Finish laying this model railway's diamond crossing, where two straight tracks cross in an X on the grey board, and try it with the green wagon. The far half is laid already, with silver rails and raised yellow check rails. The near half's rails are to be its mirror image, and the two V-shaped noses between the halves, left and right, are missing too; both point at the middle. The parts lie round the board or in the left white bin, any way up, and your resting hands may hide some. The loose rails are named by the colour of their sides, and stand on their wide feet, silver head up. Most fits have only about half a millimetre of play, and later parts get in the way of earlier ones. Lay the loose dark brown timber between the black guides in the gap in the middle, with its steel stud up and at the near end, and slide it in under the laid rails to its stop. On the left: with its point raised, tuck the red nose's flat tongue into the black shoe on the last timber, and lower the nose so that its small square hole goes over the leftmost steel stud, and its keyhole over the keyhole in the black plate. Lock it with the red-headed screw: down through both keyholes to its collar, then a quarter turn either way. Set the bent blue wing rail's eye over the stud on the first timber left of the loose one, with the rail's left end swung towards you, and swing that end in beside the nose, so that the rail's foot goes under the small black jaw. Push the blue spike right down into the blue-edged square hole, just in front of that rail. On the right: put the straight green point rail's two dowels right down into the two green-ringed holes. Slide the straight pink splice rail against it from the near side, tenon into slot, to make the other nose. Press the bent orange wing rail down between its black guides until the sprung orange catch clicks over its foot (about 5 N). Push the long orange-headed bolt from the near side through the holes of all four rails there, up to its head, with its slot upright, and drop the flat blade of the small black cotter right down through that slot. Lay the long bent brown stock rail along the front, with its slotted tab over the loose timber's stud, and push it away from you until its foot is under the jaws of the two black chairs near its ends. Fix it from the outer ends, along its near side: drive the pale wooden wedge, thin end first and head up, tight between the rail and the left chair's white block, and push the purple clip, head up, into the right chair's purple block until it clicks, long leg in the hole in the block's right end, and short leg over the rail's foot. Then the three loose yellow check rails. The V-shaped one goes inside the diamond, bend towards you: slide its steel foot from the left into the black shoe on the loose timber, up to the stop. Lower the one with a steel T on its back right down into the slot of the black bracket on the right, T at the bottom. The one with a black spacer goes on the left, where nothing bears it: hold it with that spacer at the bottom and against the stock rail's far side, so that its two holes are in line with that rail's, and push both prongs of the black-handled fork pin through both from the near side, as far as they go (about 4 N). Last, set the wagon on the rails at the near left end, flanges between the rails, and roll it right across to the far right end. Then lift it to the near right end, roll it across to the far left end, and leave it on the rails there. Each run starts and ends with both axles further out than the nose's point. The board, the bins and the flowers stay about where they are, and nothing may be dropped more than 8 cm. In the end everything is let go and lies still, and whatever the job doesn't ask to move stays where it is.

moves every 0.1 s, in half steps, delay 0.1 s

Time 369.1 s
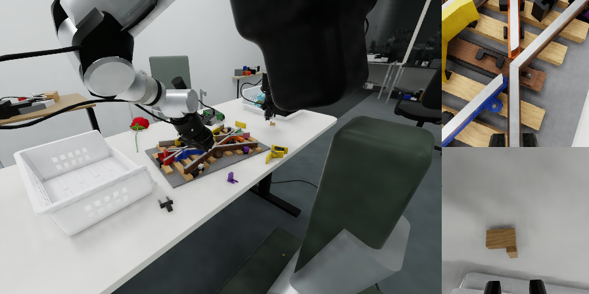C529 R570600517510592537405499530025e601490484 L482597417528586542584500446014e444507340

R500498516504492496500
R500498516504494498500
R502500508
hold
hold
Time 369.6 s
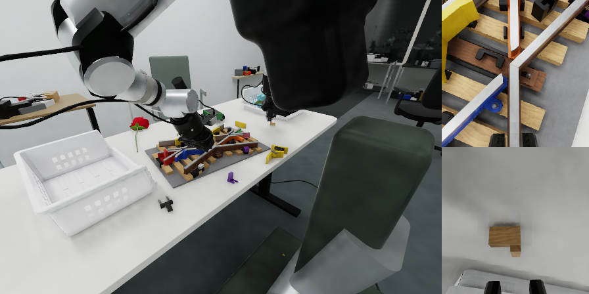C529 R570601518511592539403501525025e599489485 L482597417528586542584500446014e444507340

hold
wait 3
R500512504
R502522510
R502518506
R502518506
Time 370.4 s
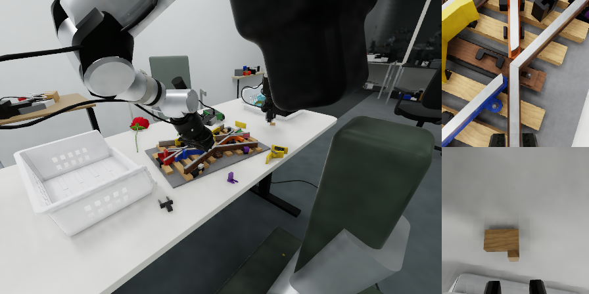C529 R570603520510592539403500525025e597491485 L482597417528586542584500446014e444507340

R502522508e474508505
R502516506e474502507
R496512510
R498518510
R502518506
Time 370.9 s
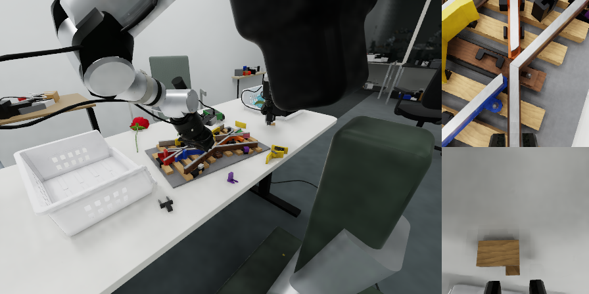C529 R571607522510592539403500525025e594493485 L482597417528586542584500446014e444507340

R502516504
R504514504e480506502
R504512502e478502505
R498504506
R496502504
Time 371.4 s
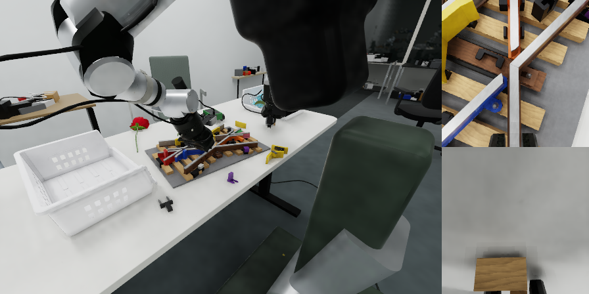C529 R572611523510592539403501525025e590495485 L482597417528586542584500446014e444507340

hold
R500502500500502498475
R500500500500502498475
R498500500500500500489
R500500500500500500492
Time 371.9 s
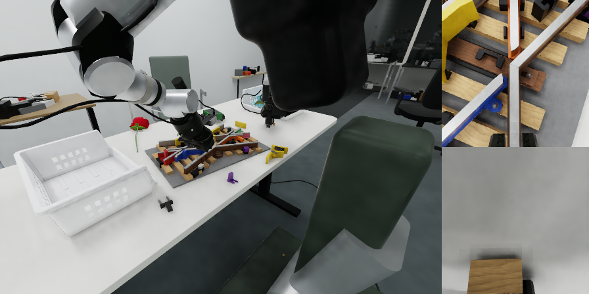C529 R571611523511592539403501525009e590495485 L482597417528586542584500446014e444507340

R502500500500500500492
R502500500500500500492
R502492498
R500482500
R500464504
R498450506
R500466506e502468514
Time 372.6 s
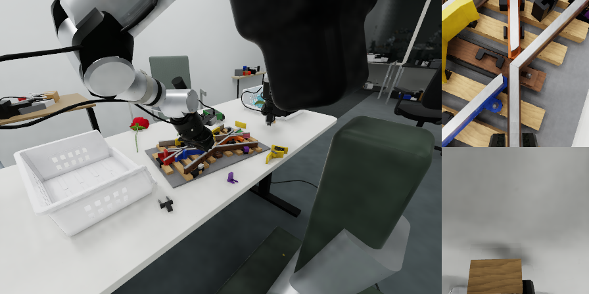C529 R571607522511592538403501525009e591492486 L482597417528586542584500446014e444507340

R500488506e494486508
R498498502
R496500502
hold
hold
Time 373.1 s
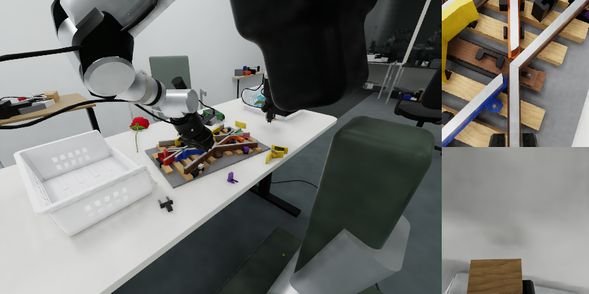C529 R572604523511592539403501525009e591488488 L482597417528586542584500446014e445507340

R494498494498506500492 L504490506504502502507
R488496486494510500492 L508480512510504506507
R484496486492508500492 L508478514510504506505
R480496484492508500492 L506484508506502504500
R480494480492512500492 L504486506504502504500
R475494479490512500492 L506486506504502502500
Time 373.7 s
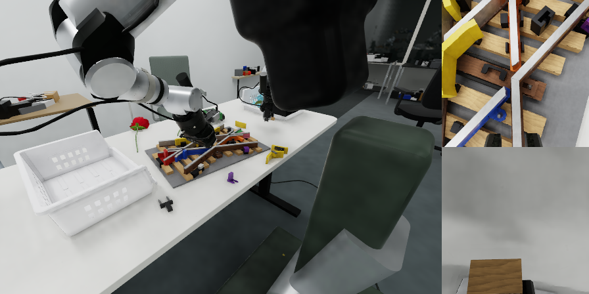C529 R569603520515594532406503534009e589487489 L483593419525584547582507444021e445508338

R475494479490512500492e474490509 L504486508506502502500
R480494486494508500492e476490509 L502490506
R478492487494506500492 L504490504504500502500
R478494481492510500492 L504488506504500504500
R477494479492512500492 L504488504504502504500
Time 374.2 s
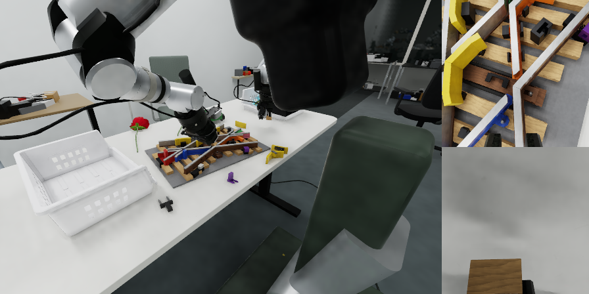C529 R565602515518596523410507543009e585485490 L484590421524583550581511443021e446508337

R477494479492510500492 L506486506506502502500
R477494479490510500492 L506488506506502502500
R484496486494506500492 L502492504
R484494490496506500492e482494504 L502492506
R484494482494508498492e480492504 L502490506504500502500
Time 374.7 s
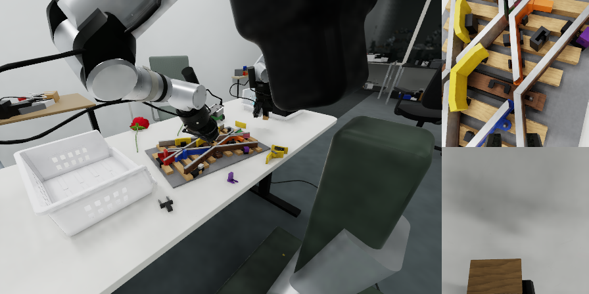C529 R561600510520597514414510550009e582485490 L486588422523582553580515442021e446508336

R476492483494508500492 L504488508506502504500
R478494481492510500492 L506488506
R480494480492510500492 L506488506504500502500
R480494484494508500492 L504488506
R482494484494508500492 L506490504504502502500
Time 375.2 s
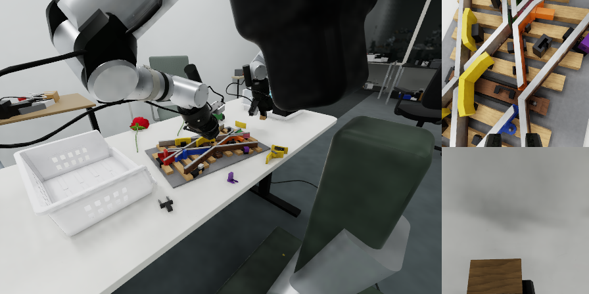C529 R556599504521598506419514557009e579484491 L486585423522580556579519442021e447509335

R480494480494508500492 L504490506
R479494478494510500492 L504490506504502502500
R477494479492510500492 L504488506504502504500
R478494481492510500492 L504488506504502504500
R480494480494508500492 L504488506
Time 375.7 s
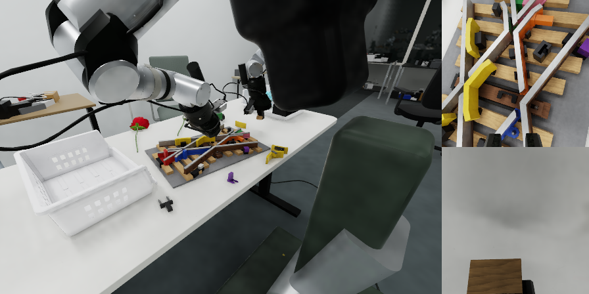C529 R552597499522598498424518562009e576485491 L487583424521579558578523441021e447509334

R480494480494508500492 L504488506504500502500
R479494478492510500492 L504488508506500502500e510508492
R477494479492510500492 L506490506504502502500
R479494478494508498492e482498500 L506490506504502502500
R477494479494508498492e482498500 L506490506
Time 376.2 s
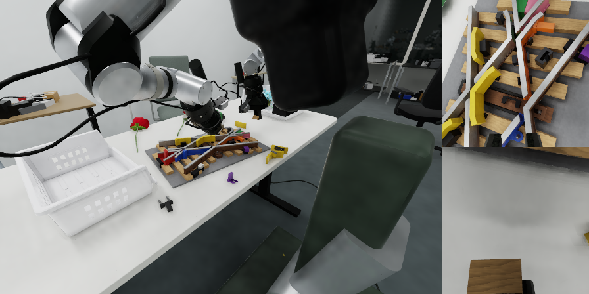C529 R547596493522597489430523568009e574486491 L488580425520577561576527441021e448510333

R478492481494508500492 L506490506504500502500
R486494488496506500492 L504492506
R486496486496506500492 L504492504502502500500
R482496480494508500492 L504490506504502502500
R479494478492510500492 L504490506506502504500
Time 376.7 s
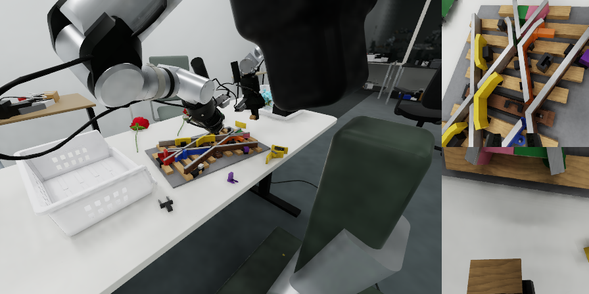C529 R543594489521596483435527571009e571486491 L489578426519576563575530441021e449510332

R480492480492510500492 L504490506
R480494480494508500492 L506490506504500500500
R477494479494508500492 L504488508504502502500
R484496484494506500492 L504492504
R486494486494508500492 L504492506504502502500
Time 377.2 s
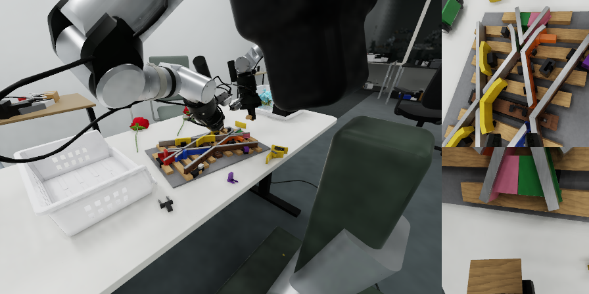C529 R538593483519595475441532574009e569487490 L489576427518574565574533441021e450510331

R484494480494508498492 L504492506
R479494478494508498492 L506490506504500502500
R477494477492510500492 L504488508506500504500
R479494478492510500492 L506490506
R481494478494510500492 L504490506504502502500
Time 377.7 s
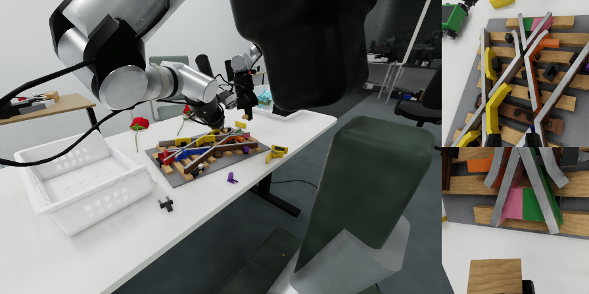C529 R533591478518593468447536576009e567488489 L490574428517572567572537442021e451511331

R488496484496506500492 L502492506
R488496482494506500492 L504494504
R483494478492508498492 L504492506504502502500
R479494478492510498492 L504492508506502502500
R479494476492510500492 L504492508504502502500
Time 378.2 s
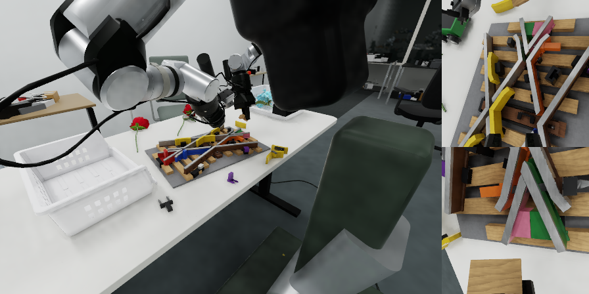C529 R529590473516591461453541578009e566489489 L491573429517570569571540442021e451511331

R479494476494508500492 L504492508504502502500
R481494478494508500492 L504490508506502502500
R488496486494506500492 L504492506
R488496486494506498492 L504494506502500502500
R486496480494508498492 L504492508504500502500
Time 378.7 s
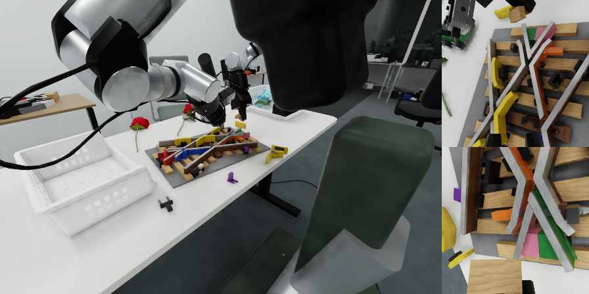C529 R525588469513589456459545579009e564490488 L491571431517569571570543442021e452512330

R479494476492510500492e500514494 L506492508504502502500
R481494476492510500492e502514494 L506492506504502502500
R483496476492510500492 L506490508506502504500
R485496478492510500492 L506492508
R483496478492510498492 L504492508504502502500
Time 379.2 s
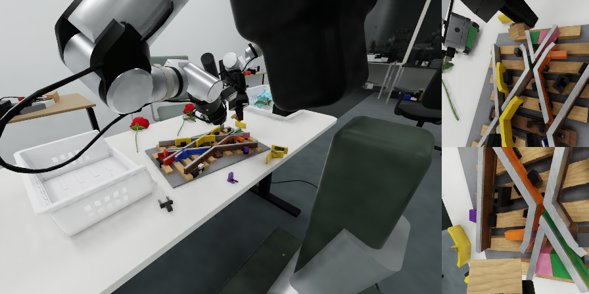C529 R520586463509586449466551579009e563492487 L492570432516566573568547443021e453513330

R481496478492510498492 L504494508506502502500
R479494476490510500492 L504494510
R481494476490512500492 L504496508504500502500
R483494476492512498492 L504494510504502504500
R488496484494508498492 L504496508
